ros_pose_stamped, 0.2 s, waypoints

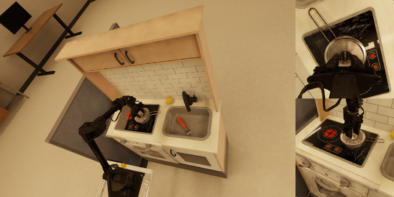R 359 16 112, 0 -1 -100, -93 37 0, 30. Camera -11 -499 844, 47 50 -73, 25 -87 -43
pose: {position: {x: 0.3586, y: 0.0163, z: 0.1116}, orientation: {x: 0.560, y: -0.829, z: 0.005, w: 0.004}}
gripper: {position: 0.0297}

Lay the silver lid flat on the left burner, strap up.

pose: {position: {x: 0.3588, y: 0.0159, z: 0.1084}, orientation: {x: 0.559, y: -0.829, z: 0.004, w: 0.004}}
gripper: {position: 0.0000}
